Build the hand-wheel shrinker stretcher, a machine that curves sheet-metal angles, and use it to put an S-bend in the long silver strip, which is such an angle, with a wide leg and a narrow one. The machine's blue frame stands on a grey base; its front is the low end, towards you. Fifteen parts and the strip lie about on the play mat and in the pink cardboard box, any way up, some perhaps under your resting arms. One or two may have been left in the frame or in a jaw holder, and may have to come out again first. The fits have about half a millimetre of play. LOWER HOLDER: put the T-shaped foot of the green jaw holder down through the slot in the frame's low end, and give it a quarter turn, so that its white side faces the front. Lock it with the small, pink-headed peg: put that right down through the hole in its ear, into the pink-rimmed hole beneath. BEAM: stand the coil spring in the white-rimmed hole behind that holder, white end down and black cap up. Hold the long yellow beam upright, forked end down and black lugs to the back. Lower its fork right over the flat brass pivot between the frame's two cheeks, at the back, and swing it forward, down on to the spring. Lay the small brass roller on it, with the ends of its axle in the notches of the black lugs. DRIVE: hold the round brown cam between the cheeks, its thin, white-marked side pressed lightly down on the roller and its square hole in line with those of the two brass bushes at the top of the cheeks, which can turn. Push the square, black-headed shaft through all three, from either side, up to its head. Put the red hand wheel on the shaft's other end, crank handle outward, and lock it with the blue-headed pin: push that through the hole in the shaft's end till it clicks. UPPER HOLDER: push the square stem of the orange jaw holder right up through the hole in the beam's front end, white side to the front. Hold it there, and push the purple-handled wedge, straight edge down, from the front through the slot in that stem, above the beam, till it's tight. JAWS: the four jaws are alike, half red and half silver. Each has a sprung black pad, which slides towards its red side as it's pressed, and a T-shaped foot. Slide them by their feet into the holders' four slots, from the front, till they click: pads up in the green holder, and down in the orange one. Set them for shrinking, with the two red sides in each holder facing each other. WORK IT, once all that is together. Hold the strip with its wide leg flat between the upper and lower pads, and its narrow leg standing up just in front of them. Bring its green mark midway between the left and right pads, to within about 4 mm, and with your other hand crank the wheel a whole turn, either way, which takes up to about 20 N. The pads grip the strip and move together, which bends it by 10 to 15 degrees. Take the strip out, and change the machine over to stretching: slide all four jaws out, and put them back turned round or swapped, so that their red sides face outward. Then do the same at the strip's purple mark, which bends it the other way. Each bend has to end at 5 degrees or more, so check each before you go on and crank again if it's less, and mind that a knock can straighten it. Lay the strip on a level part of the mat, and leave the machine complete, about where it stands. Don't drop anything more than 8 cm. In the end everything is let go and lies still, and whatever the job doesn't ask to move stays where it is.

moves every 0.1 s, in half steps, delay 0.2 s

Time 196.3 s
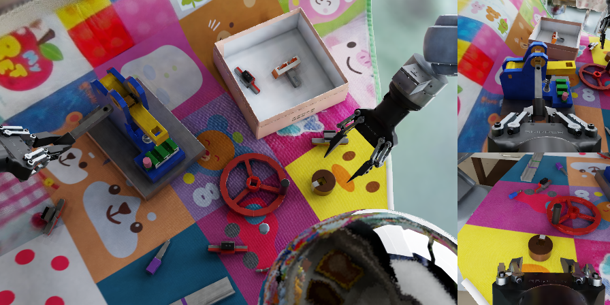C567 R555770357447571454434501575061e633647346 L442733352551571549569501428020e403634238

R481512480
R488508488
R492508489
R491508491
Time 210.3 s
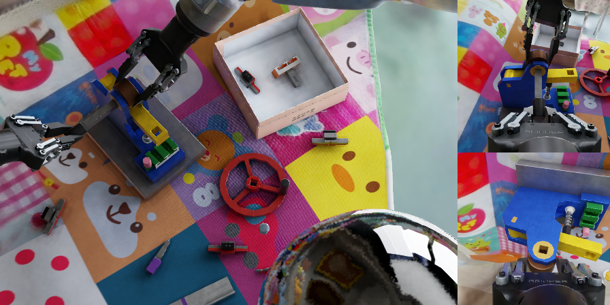C567 R463732373436568465566526429045e576632360 L447733357552570549569500427020e403634243

hold
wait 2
L506500505
L512500512
L509500509
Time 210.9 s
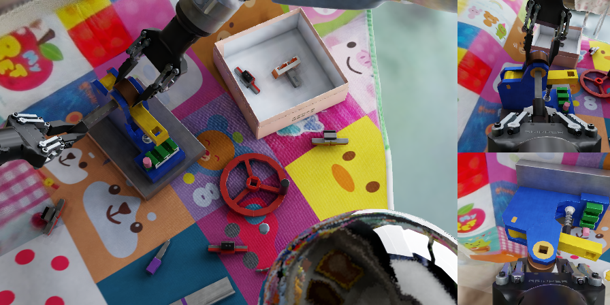C567 R463732373436568465566526430045e576632360 L447733358552570549569500427020e403634244

L507500508
L509500509
L511500510
L511500510
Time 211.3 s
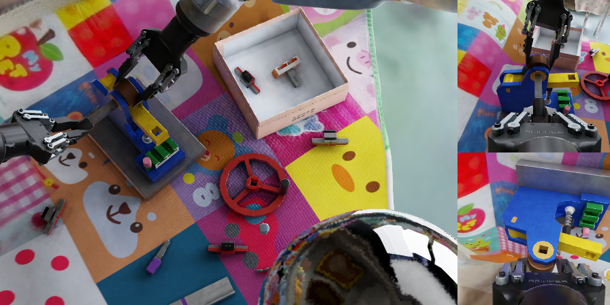C567 R463732373436568465566526430045e576632360 L449733360552570549569500427020e404634246

L511500510
L511500510
L507500508
L505500504
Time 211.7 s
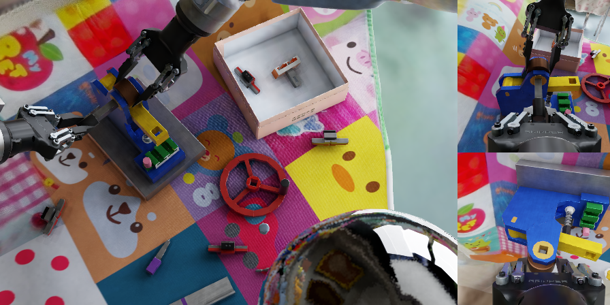C567 R463732373436568465566526430045e576632360 L451733361552570549569500427020e404634247

hold
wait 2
L509500509
L518500517
L523500522
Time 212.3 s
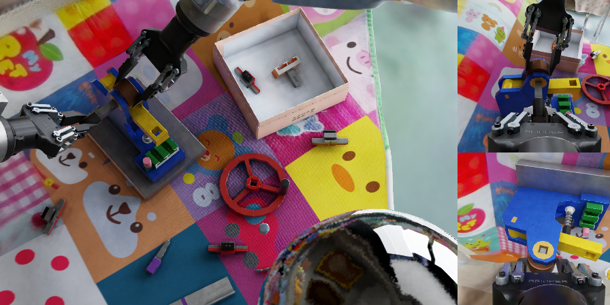C567 R463732373436568465566526430045e576632360 L452733362552570549569500427020e404633249

L520500518
L514500513
L511500510
L509500509
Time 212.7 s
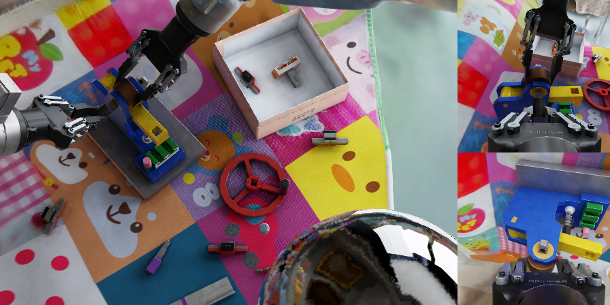C567 R463732373436568465566526430045e576632360 L456733366552570549569500427020e405633253

L509500509
L509500509
L509500509e498510504
L506498505e497510501
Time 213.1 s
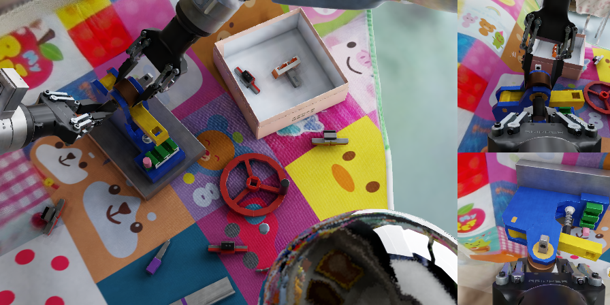C567 R463732373436568465566526430045e576632360 L458733368552570549569500427020e406634255

L506498505
L505498504
L505498504
L505498504
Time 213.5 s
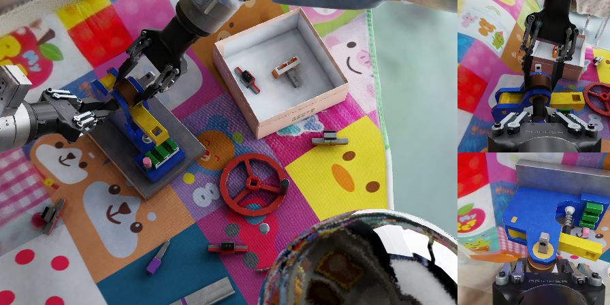C567 R463732373436568465566526430045e576632360 L458733368552571549569500428020e406634255

L505498504
L505498504
L505498504
L505498504
L505498504
L505498504
L505498504
L505498504
L505498504
L505498504
R500500500500502500518 L505498504
R500500500500502500518 L505498504
R500500500500500500516 L505498504
R502500496500500500505 L505498504
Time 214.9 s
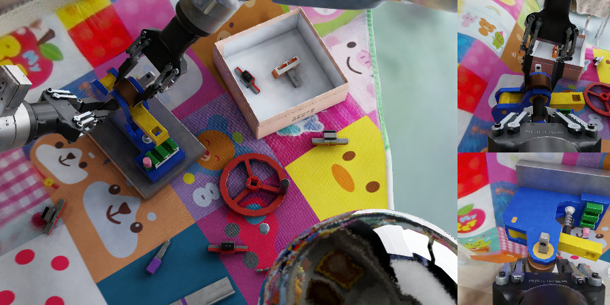C567 R463732374436568466565526429057e576632360 L458733368552571549569500428020e406634255

R508492502 L505498504
R515484505 L505498504
R524474511 L505498504
R528470511 L505498504
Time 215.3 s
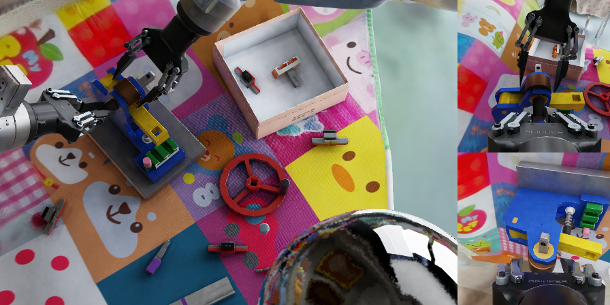C567 R464731375435568466565526429061e578631360 L458733368552571549569500428020e406634255

R530466512e536492499 L505498504
R530466512e537492497 L505498504
R531470490496512500496 L505498504
R534476470494522499500 L505498504
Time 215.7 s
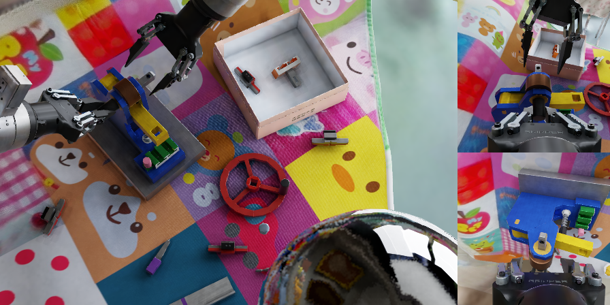C567 R470725378436569466565526429061e585628359 L458733368552571549569500428020e406634255

R547496447489528499492 L505498504
R552514440489530499493 L505498504
R536516451492516498495 L505498504
R530516450492512498493 L505498504
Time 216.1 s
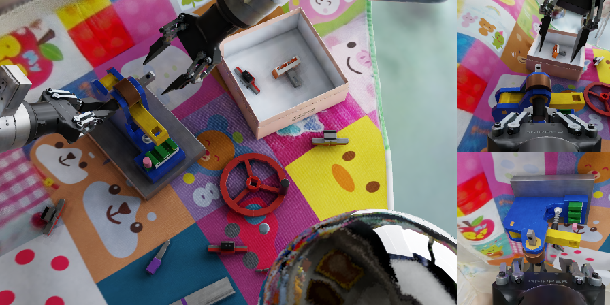C567 R479723374430568478548523415054e598624356 L458733368552571549569500428020e406634255

R538518456494520499495 L505498504
R547524451492520498500 L505498504
R543526445491518500494 L505498504
R544528448493518501494 L505498504
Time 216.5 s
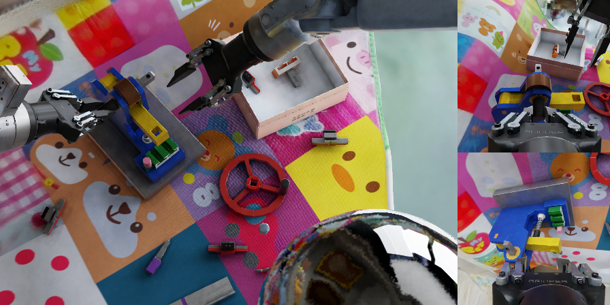C567 R485727368429568483539519410048e607623353 L458733368552571549569500428020e406634255

R545532446492518498495 L505498504
R542532447492518498493 L505498504
R544532448494518499494 L505498504
R543532450494516499500 L505498504
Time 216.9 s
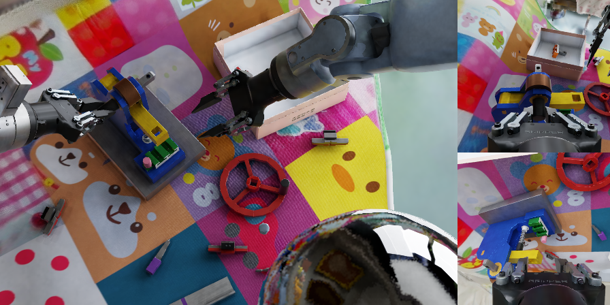C567 R495734359427568492524515404041e619625349 L458733368552571549569500428020e406634255

R542532449492516498494 L505498504
R542536451491520500495 L505498504
R541538451491518500500 L505498504
R540542448492518498500 L505498504
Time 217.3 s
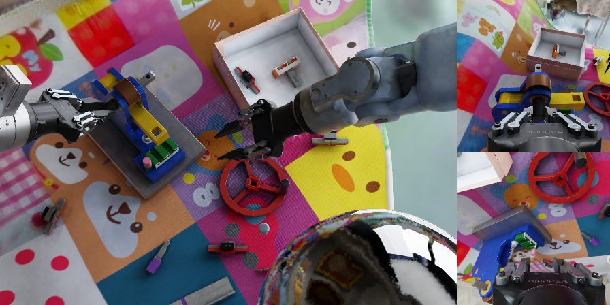C567 R504741352427568500510511401034e627629346 L458733368552571549569500428020e406634255

R540542452494520499500 L505498504
R538542452492518498500 L505498504
R535542454491522500500 L505498504
R527540462491522500500 L505498504
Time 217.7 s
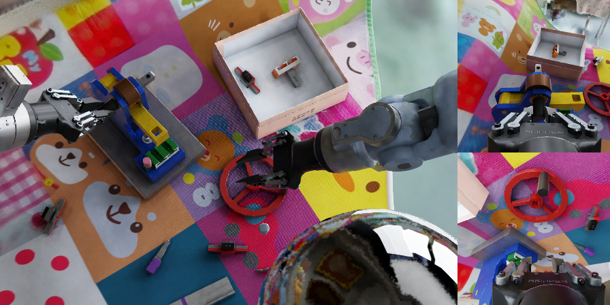C567 R513749344428569508496507400033e633635344 L458733368552571549569500428020e406634255

R526540459489518499500e498528508 L505498504
R514522475496512500500 L505498504
R509522480496508498500 L505498504
R503524484496506500500 L505498504
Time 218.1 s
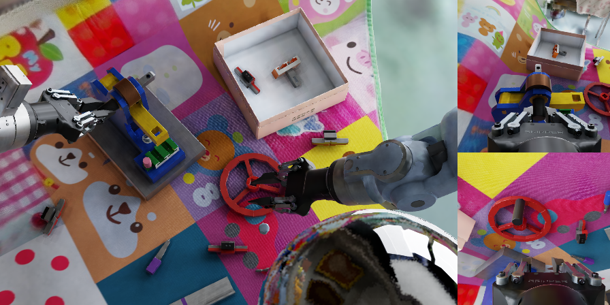C567 R518757339430570515483504402033e634641345 L458733368552571549569500428020e406634255

R501524487496506500500 L505498504
R501520494497506501500 L505498504
R501514494499506502500 L505498504
R503514495 L505498504
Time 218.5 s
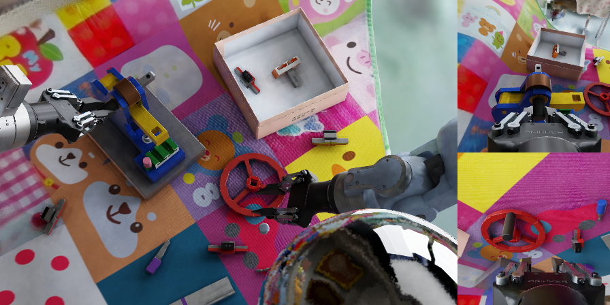C567 R519761337431570516479501402033e632644347 L458733368552571549569500428020e406634255

R501512494498502499500 L505498504
R499510497498504499500 L505498504
R499510497 L505498504
R500508496 L505498504
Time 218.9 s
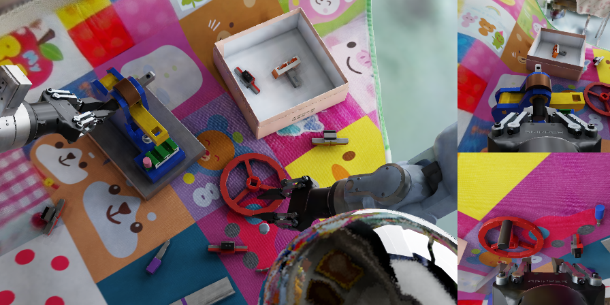C567 R519763336431571517476501403033e630646348 L458733368552571549569500428020e406635255

L505498504
L505498504
L505498504
L505498504
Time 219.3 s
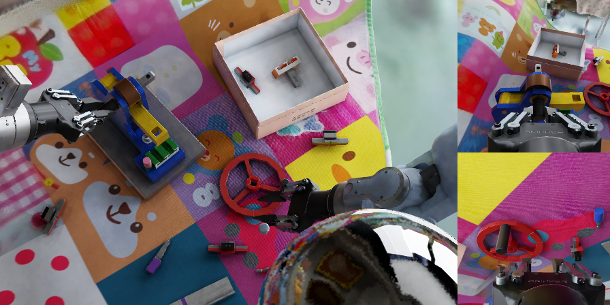C567 R519765336432571518475501403033e629647350 L458733368552571549569500428020e406635255

L505498504
L505498504
L505498504
L505498504
L505498504
L505498504
L505498504
L505498504
L505498504
R496516503 L505498504
R493534506 L505498504
R496528505 L505498504
R494522504 L505498504
R489522504 L505498504
R491524505 L505498504
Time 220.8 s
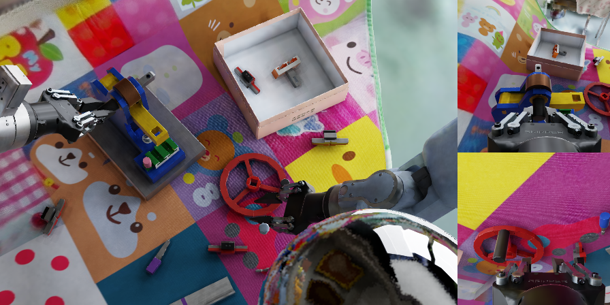C567 R518769337431570518476501403033e625650352 L458733368552571549569500428020e406635255

R496516505 L505498504
R494512504 L505498504
R492510503 L505498504
R492510503 L505498504
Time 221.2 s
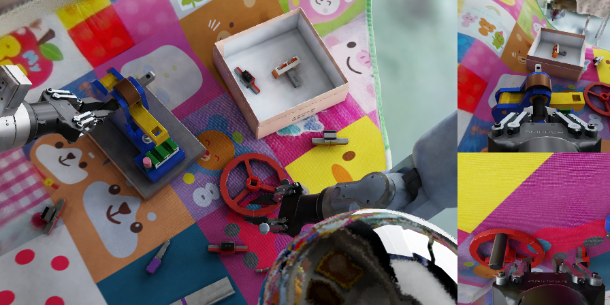C567 R516773337431571518476501403033e622653354 L458733368552571549569500428020e406635255

R494510504 L505498504
R496510505 L505498504
R494508504 L505498504
R496506503 L505498504
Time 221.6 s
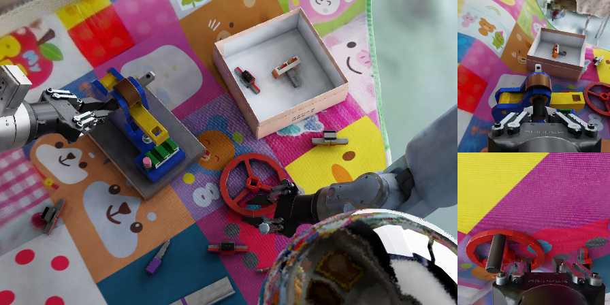C567 R514775338431571518476501403033e619654355 L458733368552571549569500428020e406635255

R497504501 L505498504
L505498504
L505498504
R502502501500500500467 L505498504
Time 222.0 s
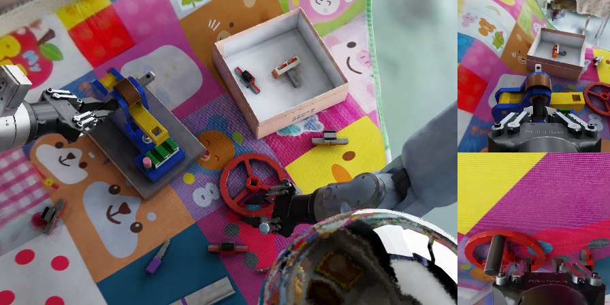C567 R513775338431571518476501403033e618655356 L458733368552571549569500428020e406635255

R502502501500500500467 L505498504
R502502501500500500479 L505498504
R500500500500500500488 L505498504
R501500498500500500488 L505498504
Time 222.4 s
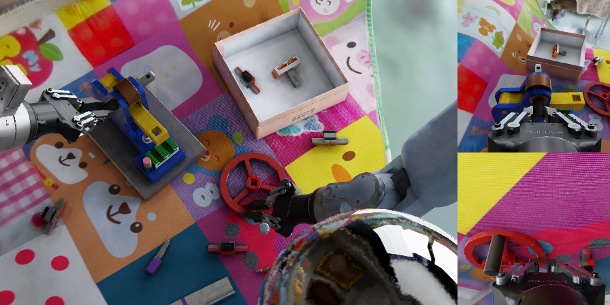C567 R513775338431570518476501403013e618655356 L458733368552571549569500428020e406635255

R503502499500500500488 L505498504
L505498504
L505498504
L505498504
L505498504
L505498504
L505498504
L505498504
L505498504
L505498504
L505498504
L505498504
L505498504
L505498504
R500494500 L505498504
R500490500 L505498504
R498476499 L505498504
R495462497 L505498504
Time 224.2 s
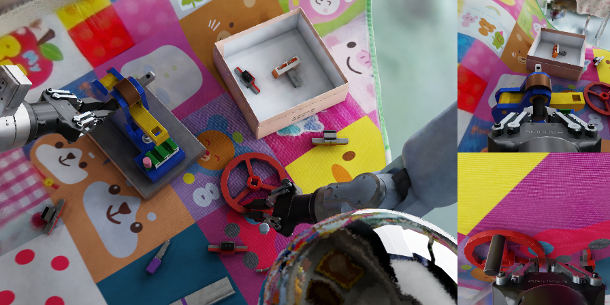C567 R514775338432571518475501403013e620654355 L458733368552571549569500428020e406635255

R489428504494500504490 L505498504
R484400510489502508490 L505498504
R476396524483506517490 L505498504
R476412524474508519490 L505498504
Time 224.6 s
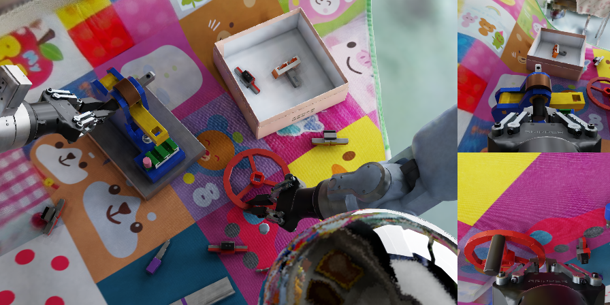C567 R514764340431570516474496403013e626648351 L458733368552571549569500428020e406635255

R474420537471510520490 L505498504
R471420548473510520490 L505498504
R471424553474512519490 L505498504
R469424556474512519490 L505498504
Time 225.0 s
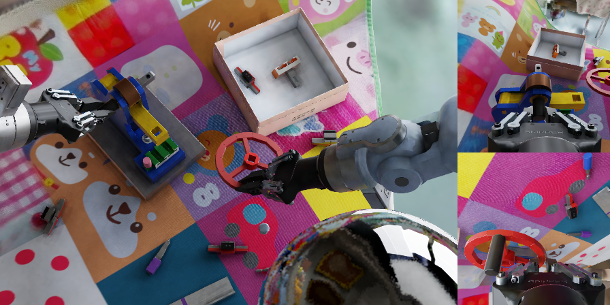C567 R510748344423563505470471409013e636642343 L458733368552571549569500428020e406635255

R465426556474510519490 L505498504
R464428563474510519490 L505498504
R464432563474510519490 L505498504
R462434562474512519490 L505498504
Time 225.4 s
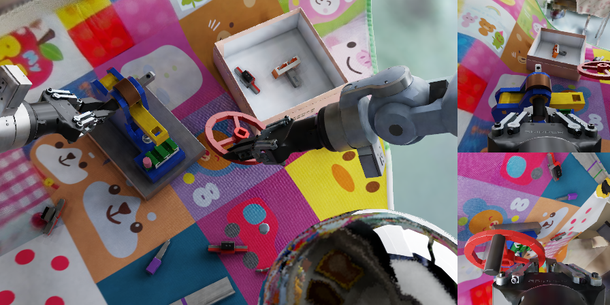C567 R504734353415553498469448421013e639641341 L458733368552571549569500428020e406635255

R462440562474512519490 L505498504
R461444559473510520490 L505498504
R461450559472510518490 L505498504
R461454559472510518490 L505498504
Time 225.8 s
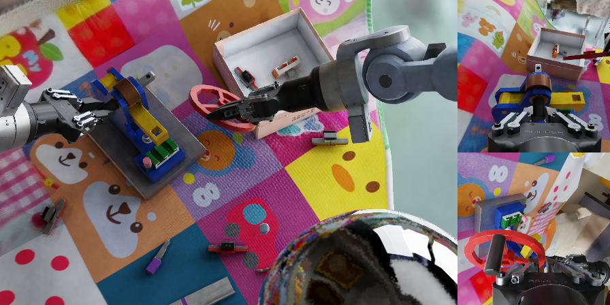C567 R496722365409540495471428437013e636641343 L458733368552571549569500428020e406635255

R460458557472508518490 L505498504
R461464555472510518490 L505498504
R463470551471510520490 L505498504
R464476545471510520490 L505498504
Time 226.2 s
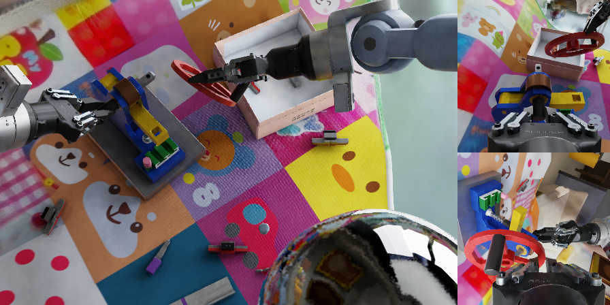C567 R489714376404527495477413457013e629643348 L458733368552571549569500428020e406635255

R465486541470510517490 L505498504
R463486536470510517490 L505498504
R466496530471510520490 L505498504
R468502525471510520490 L505498504
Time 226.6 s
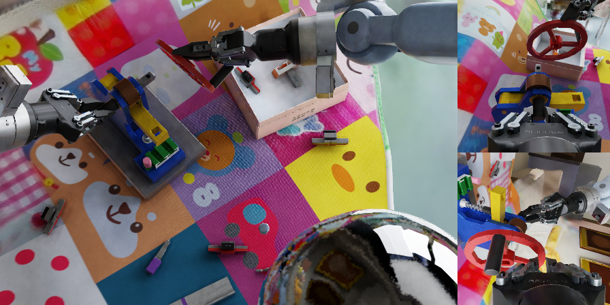C567 R483711384401514498487403480013e623648353 L458733368552571549569500428020e406635255

R482506511482504509490 L505498504
R485506504493502506490 L505498504
R485506504495502506490 L505498504
R483514499493500506490 L505498504
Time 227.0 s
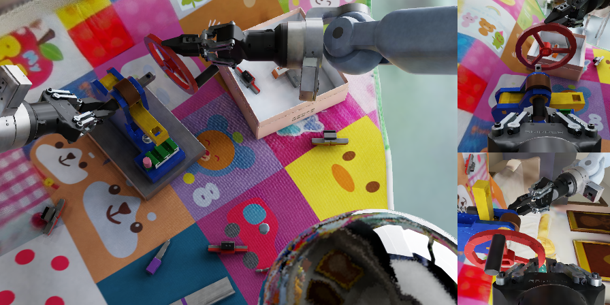C567 R479713388400505501495400494013e618653356 L458733368552571549569500428020e406635255

R487510500496502505490 L505498504
R488504501 L505498504
R488502501496500503490 L505498504
R486500502496500505490 L505498504
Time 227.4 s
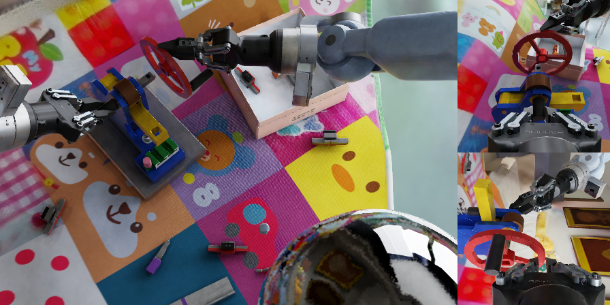C567 R477717388400503502497400497013e615656357 L458733368552571549569500428020e406635255

R487502500496500505490 L505498504
R489502499 L505498504
R493496501 L505498504
R494492499 L505498504
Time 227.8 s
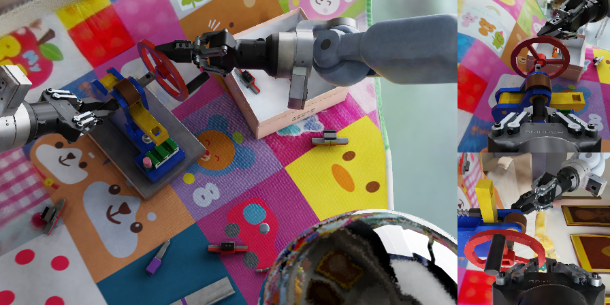C567 R476719388400502502498400500013e613658358 L458733368552571549569500428020e406635255

R494490499 L505498504
R494490499 L505498504
R494490499 L505498504
R494490499 L505498504
R494490499 L505498504
R495494497 L505498504
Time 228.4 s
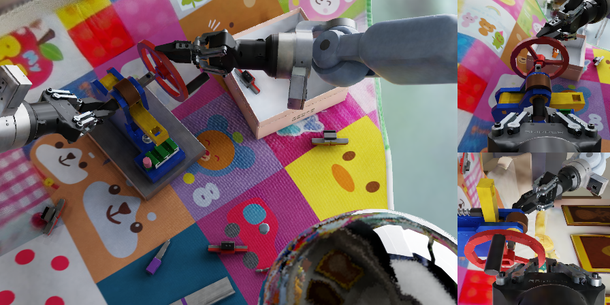C567 R476718388400502503498400500013e613658358 L458733368552571549569500428020e406635255

R496496498 L505498504
L505498504
L505498504
L505498504
L505498504
R499498502498502499490 L505498504
R498498504 L505498504
R498500499 L505498504
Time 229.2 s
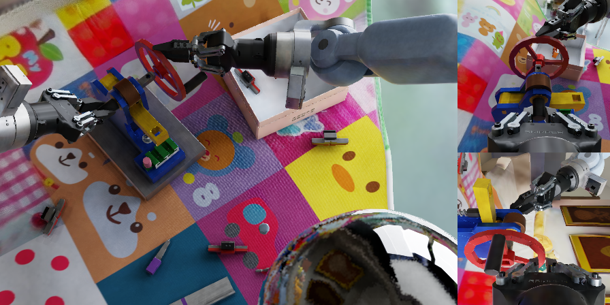C567 R475718388400501503499400501013e613658358 L458733368552571549569500428020e406635255

R498502499 L505498504
R495502496 L505498504
R491502491 L505498504
R492502489e489490504 L505498504
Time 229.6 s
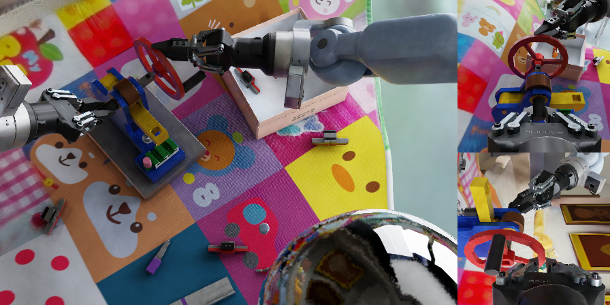C567 R475717388400501503499400501013e612658358 L458733368552571549569500428020e406635255

R493502490e489488504 L505498504
R493502490 L505498504
R493502490 L505498504
R494502493 L505498504
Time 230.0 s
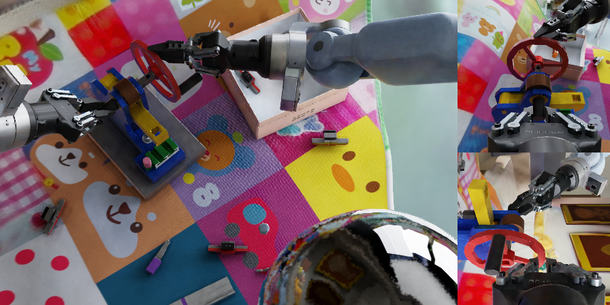C567 R473717387400502503498400501013e611657358 L458733368552571549569500428020e406635255

R495500496 L505498504
R497500496 L505498504
R497500496 L505498504
R497500496 L505498504
R497500496 L505498504
R497500496 L505498504
R497500496 L505498504
R497500496 L505498504
R497500496 L505498504
L505498504
L505498504
L505498504
